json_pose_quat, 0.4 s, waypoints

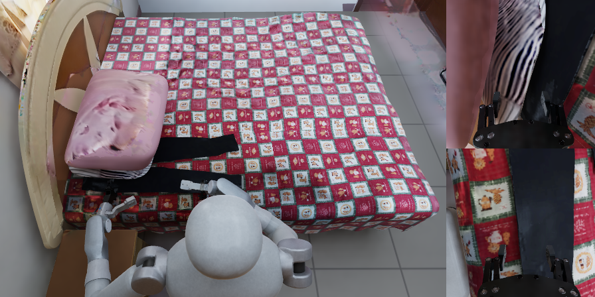R 398 93 83, 31 36 -88, 95 -18 26, 58. L 434 544 91, 90 4 -43, -42 -7 -90, 60. Camera -81 10 1393, 48 -3 -88, -5 -100 0
{"right": {"position": [0.398, 0.093, 0.083], "rotation": [0.034, -0.728, -0.640, -0.243], "gripper": 0.058}, "left": {"position": [0.434, 0.544, 0.091], "rotation": [0.378, -0.626, 0.567, -0.379], "gripper": 0.060}}

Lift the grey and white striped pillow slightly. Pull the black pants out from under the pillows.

{"right": {"position": [0.394, 0.137, 0.071], "rotation": [0.031, -0.697, -0.682, -0.220]}, "left": {"position": [0.458, 0.551, 0.063], "rotation": [0.427, -0.583, 0.588, -0.364], "gripper": 0.048}}
